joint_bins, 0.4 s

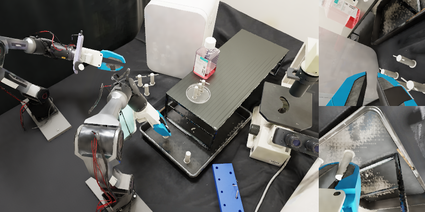R joints 40 80 -50 -29 61 45, 281 -210 78, 37 -25 -89, 59 81 2, 18. L joints 25 70 -23 90 -60 146, 345 118 178, 68 -66 -32, -53 -14 -83, 13. Camera -108 -562 904, 44 44 -79, 71 -71 0

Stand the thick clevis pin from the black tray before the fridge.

147 137 104 131 133 110 0 128 128 128 128 128 128 25
